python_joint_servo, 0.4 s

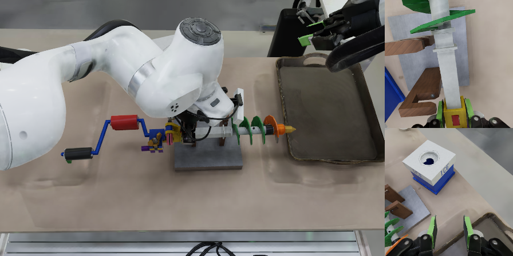R joints -3 -20 3 -128 48 128 -77, 550 -288 327, 41 58 -70, 82 -58 0, 42. L joints -45 6 -3 -112 4 116 39, 390 -4 148, 2 7 -100, -100 -3 -2, 31. Camera -13 -7 858, 51 -2 -86, -1 -100 2
right.servo_j([-0.047, -0.347, 0.053, -2.229, 0.842, 2.227, -1.345])
right.gripper.move(0.042)
left.servo_j([-0.789, 0.113, -0.056, -1.947, 0.072, 2.022, 0.681])
left.gripper.move(0.031)

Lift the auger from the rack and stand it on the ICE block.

left.servo_j([-0.789, 0.106, -0.057, -1.947, 0.070, 2.020, 0.678])
left.gripper.move(0.000)
